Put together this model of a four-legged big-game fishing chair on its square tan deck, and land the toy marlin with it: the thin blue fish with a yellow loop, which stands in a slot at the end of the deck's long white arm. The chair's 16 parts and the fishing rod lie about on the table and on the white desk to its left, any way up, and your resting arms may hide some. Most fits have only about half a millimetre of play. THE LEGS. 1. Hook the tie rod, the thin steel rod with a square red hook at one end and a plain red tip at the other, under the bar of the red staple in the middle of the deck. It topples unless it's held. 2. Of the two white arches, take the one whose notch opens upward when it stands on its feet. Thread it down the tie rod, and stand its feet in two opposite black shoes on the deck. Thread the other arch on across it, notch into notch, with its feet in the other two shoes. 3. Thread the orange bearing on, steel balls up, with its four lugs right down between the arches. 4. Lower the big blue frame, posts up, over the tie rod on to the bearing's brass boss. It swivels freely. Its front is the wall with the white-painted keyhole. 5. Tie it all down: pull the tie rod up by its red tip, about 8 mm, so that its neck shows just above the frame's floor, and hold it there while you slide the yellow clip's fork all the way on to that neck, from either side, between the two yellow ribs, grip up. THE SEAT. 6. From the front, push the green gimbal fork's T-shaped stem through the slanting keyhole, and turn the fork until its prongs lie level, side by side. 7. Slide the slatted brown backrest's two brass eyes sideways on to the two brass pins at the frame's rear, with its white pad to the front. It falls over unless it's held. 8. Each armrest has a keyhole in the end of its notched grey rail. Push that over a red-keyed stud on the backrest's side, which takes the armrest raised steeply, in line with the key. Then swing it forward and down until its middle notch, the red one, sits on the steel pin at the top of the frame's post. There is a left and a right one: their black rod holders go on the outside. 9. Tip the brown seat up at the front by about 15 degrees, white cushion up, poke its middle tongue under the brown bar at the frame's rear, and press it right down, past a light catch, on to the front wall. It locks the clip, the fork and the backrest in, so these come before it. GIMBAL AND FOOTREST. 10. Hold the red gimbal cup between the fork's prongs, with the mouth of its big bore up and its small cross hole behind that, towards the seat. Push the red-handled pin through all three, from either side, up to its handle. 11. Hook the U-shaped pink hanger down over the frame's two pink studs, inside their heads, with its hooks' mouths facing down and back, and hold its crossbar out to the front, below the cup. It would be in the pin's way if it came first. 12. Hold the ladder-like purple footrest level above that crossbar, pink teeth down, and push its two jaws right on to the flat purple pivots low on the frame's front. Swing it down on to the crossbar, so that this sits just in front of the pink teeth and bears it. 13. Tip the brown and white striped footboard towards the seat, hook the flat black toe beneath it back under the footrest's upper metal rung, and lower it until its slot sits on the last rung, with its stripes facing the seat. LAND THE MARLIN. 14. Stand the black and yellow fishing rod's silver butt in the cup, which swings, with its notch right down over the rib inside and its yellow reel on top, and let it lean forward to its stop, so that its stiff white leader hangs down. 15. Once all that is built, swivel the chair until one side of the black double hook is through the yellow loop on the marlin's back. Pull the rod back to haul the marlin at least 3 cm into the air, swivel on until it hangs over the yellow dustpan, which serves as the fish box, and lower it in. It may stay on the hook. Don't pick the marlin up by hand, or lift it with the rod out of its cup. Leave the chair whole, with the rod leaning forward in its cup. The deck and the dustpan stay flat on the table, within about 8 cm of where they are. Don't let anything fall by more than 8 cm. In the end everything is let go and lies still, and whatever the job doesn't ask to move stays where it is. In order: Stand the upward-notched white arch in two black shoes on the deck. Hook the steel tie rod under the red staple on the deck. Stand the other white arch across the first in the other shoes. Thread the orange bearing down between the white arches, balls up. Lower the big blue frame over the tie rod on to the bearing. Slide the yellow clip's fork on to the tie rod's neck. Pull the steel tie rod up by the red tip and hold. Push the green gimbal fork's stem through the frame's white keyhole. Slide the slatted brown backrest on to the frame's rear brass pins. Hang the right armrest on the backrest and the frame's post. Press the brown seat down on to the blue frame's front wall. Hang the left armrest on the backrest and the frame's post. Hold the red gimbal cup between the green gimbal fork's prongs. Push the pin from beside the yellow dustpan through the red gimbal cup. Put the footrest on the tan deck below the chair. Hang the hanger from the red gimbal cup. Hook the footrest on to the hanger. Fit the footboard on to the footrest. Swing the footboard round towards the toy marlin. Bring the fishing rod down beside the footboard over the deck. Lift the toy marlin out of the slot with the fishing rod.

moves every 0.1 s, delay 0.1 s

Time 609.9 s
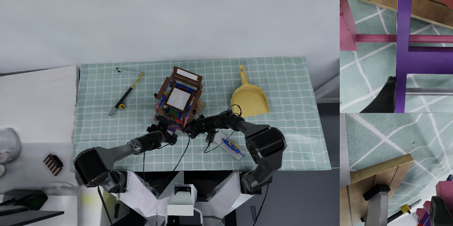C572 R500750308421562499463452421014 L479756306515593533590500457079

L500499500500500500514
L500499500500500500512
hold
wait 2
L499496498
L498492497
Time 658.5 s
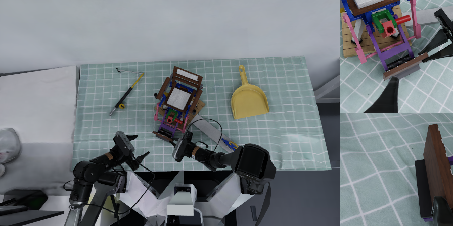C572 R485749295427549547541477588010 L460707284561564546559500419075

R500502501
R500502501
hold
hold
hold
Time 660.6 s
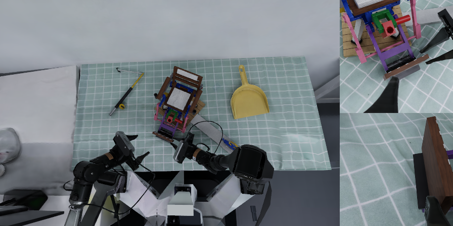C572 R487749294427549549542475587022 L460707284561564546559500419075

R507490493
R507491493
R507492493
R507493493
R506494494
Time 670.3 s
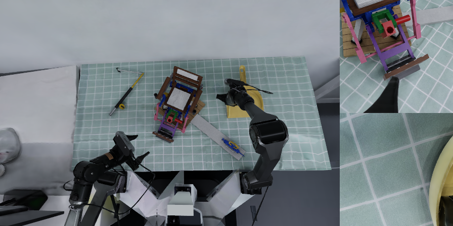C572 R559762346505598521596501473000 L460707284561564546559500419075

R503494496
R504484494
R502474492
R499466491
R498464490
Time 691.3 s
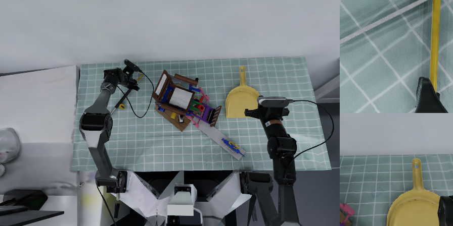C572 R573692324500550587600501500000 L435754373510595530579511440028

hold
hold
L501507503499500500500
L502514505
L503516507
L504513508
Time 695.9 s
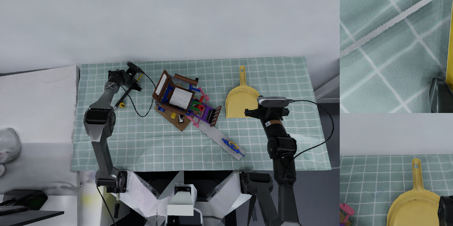C572 R573692324500550587600501500000 L436764376510595529580509441006

R493497490504498500500 L501488499
R486495480508495500500 L501477499
R485494476511493497537 L504464497502499498494
R487493478513493494537 L505456496503498497494
R489493482513493493527 L506455496503498496494
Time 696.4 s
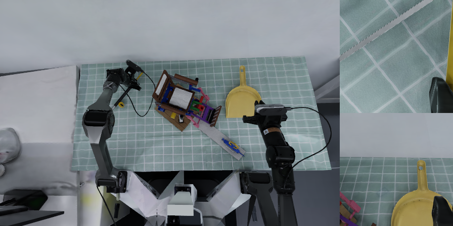C572 R569691318496542591600499505029 L436755376511595530580509440006

R493493487512494491508 L509457492502498494494
R496493492512495489500 L512458490502498493494
R498494495511495488500 L513456489503498492494
R498494497508497490500 L509470491502498494494
R498493499508497490500 L509473489502498493494
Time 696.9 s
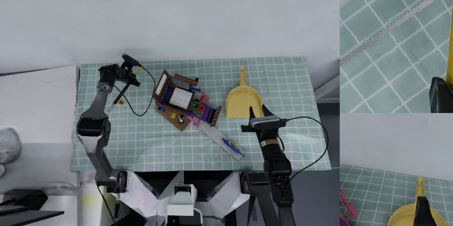C572 R568689314494530595599487510037 L440739373518592534581506442006

R498492500508497489500 L511472486501498492494
R498492500510496487500 L513466483502499491494
R498494500507497490500 L509474488501499494494
R497493501507497489500 L510474486502499493494
R496492502508496488500 L512473484502500492494
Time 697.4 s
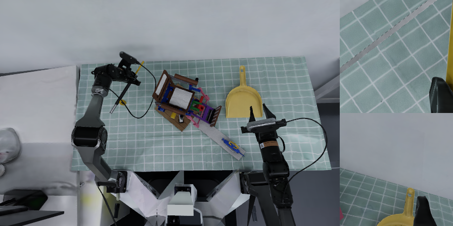C572 R568688314494522597595471512037 L445726368527588538582499443006

R495491502509495486500 L516467481502500491494
R495493502507496490500 L512475486502500493494
R494493502506496490500 L513476484502500493494
R493492503507495489500 L516475481502501492494
R492492504508495486500 L520470478502502490494
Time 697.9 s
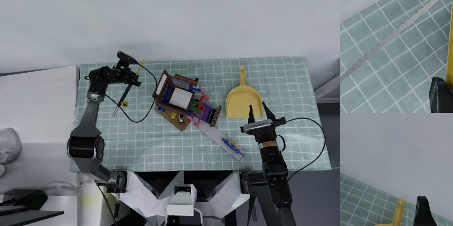C572 R567685315493513599589457512037 L450714362536583542582493443006

R493495503505496490500 L516478484501502492494
R491497504505495490500 L517479483501502492494
R489497505505495489500 L519479480501503492494
R488496505506494486500 L523474475502504491494
R490497504504495489500 L518480481502503493494
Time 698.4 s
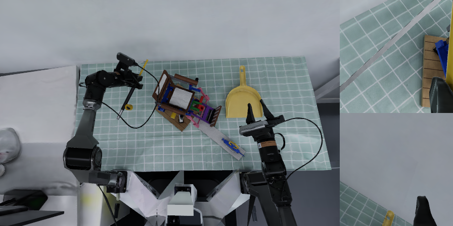C572 R565682316489507599582444512037 L456704356546578543579486441006

R489498504504494489500 L519482481501503492494
R487498504504494489500 L522482478501504492494
R484498505505493487500 L526478474501505490494
R487499504504494490500 L520484480501504493494
R486500504504493490500 L521485480500505493494
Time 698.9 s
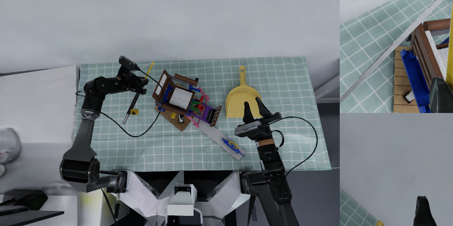C572 R560680318483501599570430513037 L466694346557570543574479436006

R484500503504493489500 L524486477500506492494
R482499503505491488500 L529484472500507491494
R486500503503493492500 L522488478500505493494
R484501502503493492500 L523490478499506494494
R483502503503492491500 L525491476498507493494
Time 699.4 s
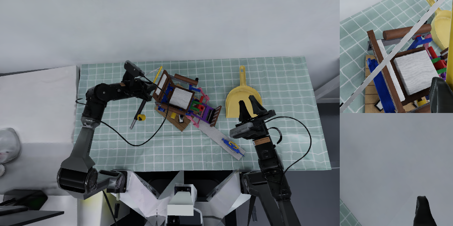C572 R555679318475498597559420513037 L474688338566564540567474430006

R481502503504491490500 L531490471498508492494
R485502502503493492500 L523492478498506494494
R484503501503493492500 L523494478498507494494
R483503501503493491500 L526496476497508494494
R479504501504491489500 L531497471496509494494
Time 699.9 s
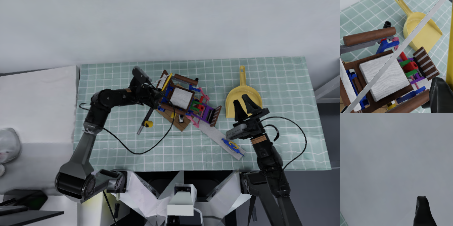C572 R549678319466496594547413513037 L485685327575558530556467424006

R473505500505488486500 L533498469496510494494
R468506498506485484500 L532500470496510495494
R465506496507483483500 L521501482497506496494
R464506495507482483500 L510500493498502498494
R463506494507482484500 L503500501
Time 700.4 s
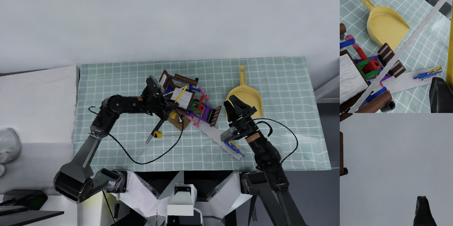C572 R540681319451498587527405513037 L495684317581556518544462419006

R464506492508482484500 L501500502
R465508490508481485500 L501500502
R466509489508481485500 L501500503
R466510488507480486500 L501500503
R467510487507480486500 L501501502
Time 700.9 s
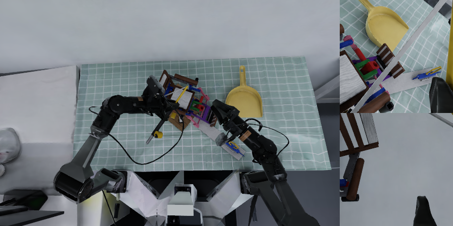C572 R526684316431503572503400507037 L496684317581555518544462419006

R469510486507480487500
R470510485508480487500
R472510485508480488500
R473511484509479488500
R474510484509479489500
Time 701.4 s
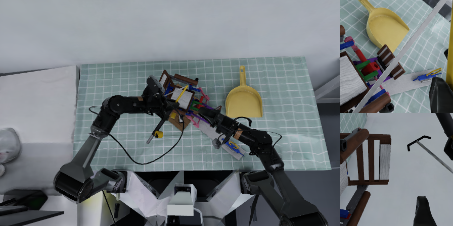C572 R514689310414512550482402493037 L496684317581555519545462419006

R475510484510479489500
R477509484510479490500
R478509484511479491500
R479508485511479492500
R479507486512479492500
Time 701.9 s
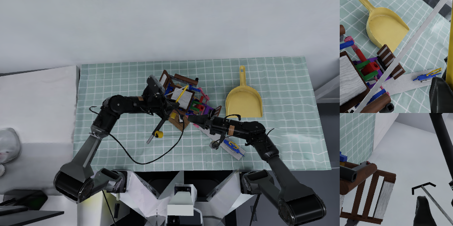C572 R505694304406520526473407474037 L496684317581555519545461419006

R479505488513480494500
R479504490514480495500
R477503492514482497500
R477502494513484498500
R481501496510488499500
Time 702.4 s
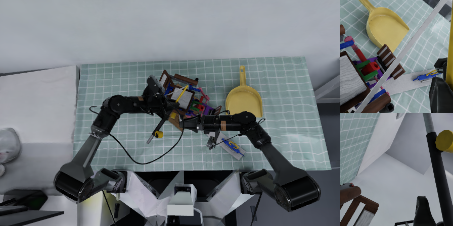C572 R497695301403523507476415453037 L496684317581555519545461419006

R483501497507492499500
R485501498505495499500
R487502499503496499500
R488503501503498499500
R489503502503499500500
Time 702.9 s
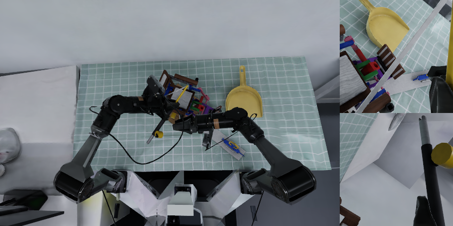C572 R491695299403523498482420443037 L496684317581555519545461419006

R488503503502499500500
R488501504502499500500
R491500504
R494500504
R496500504
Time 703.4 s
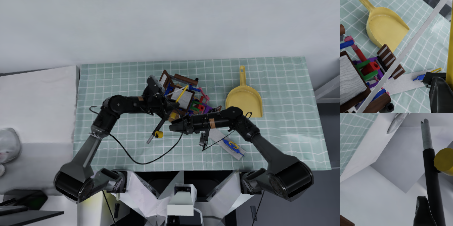C572 R488696299403524496483422440037 L496684317581555519545461419006

R497500504
R497500504
R497500504
R497500503
R498500502
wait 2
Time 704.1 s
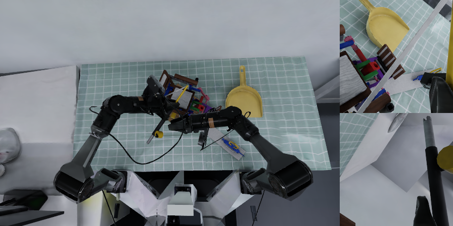C572 R488696300403524497482422440037 L496684317581555519545461419006

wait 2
R491499501500501499500
R484498503
R481498504500501499500
R487499503
R489501501
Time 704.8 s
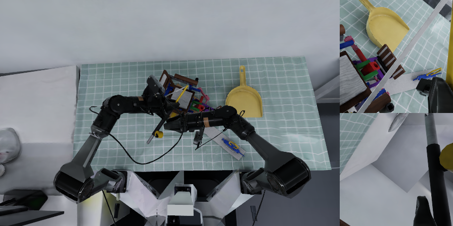C572 R482695301403525498481423439037 L496684317581555519545461419006

R490502500
R490502500
R494501501
R494501501
R493501500
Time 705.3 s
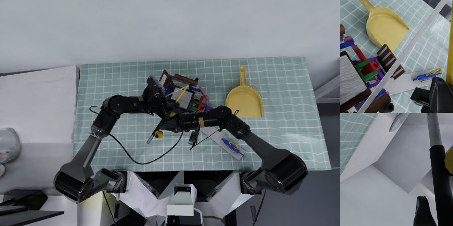C572 R479696301403525498481422440037 L496684317581555519545461419006

R492502500
R492502500
R495501500501500500463
R497500500501500500463
R499499500501500500478
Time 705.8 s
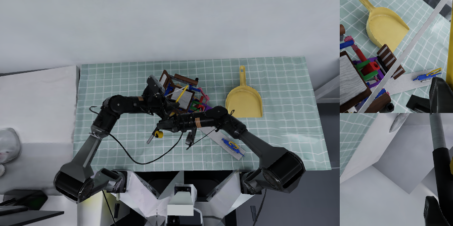C572 R476697301403525498481422441015 L496684317581555519545461419006

R500499500501500500486
R500499500501500500486
R500499500501500500486
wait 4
L500500500500500500514
L500500500500500500514
L500500500500500500511
hold
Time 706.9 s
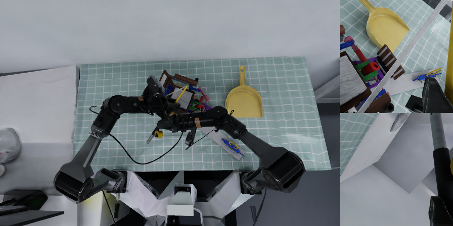C572 R476697301403526499480422440015 L496684317581555519545461419019

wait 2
L495496499
L490493499
L485490498
L482486496
L481482494
L481481493
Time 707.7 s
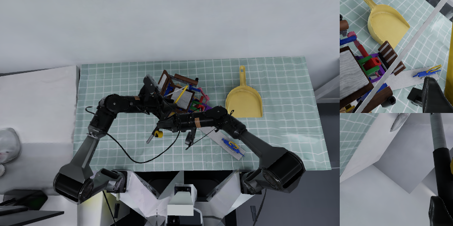C572 R476697301403526499480422440015 L492683317581556518545460420019

L484479486503501500500
L487478478504502500500
L489477468507502500500
L489479461508502500500
L490485461507501501500
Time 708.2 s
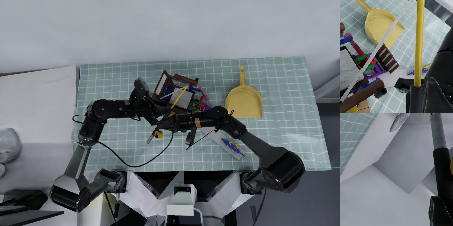C572 R476697301403525498481422440015 L487675310582553520544463418019

L489491459506501502500
L488494458506500502500
L487495459507500502500
L483500460508498502500
L479504463508496502500
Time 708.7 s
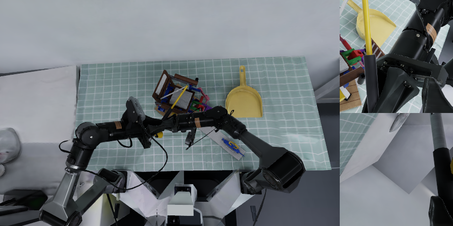C572 R476697301403525498481422440015 L483671291582552524543472414019

L478506466508495502500
L479514482507491502500
L480521496506487503500
L491525515505486505500
L503526528504486507500
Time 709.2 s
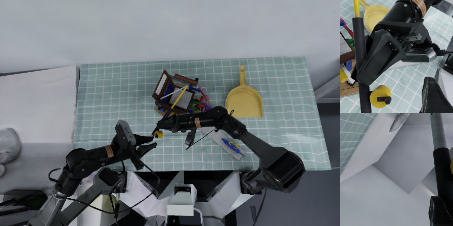C572 R476697301403525498481422440015 L476676282578552534550480416019

L508520531504488506500
L516520531504491506500
L522520529504493507500
L526521527504494507500
L528522525504495508500
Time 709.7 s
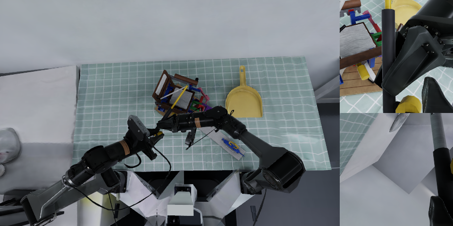C572 R476697301403525498481422440015 L483687293567559545563488423019

L518514518504497505500
L509506510503499503500
L503499505
L501498503
L501497503
